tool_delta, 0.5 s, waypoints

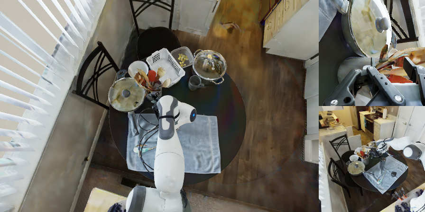R -60 1001 326, -66 60 45, -31 -77 56, 54. Camera 1228, -1 96 26, 100 1 0

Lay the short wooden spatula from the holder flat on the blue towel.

R500501501500500501501
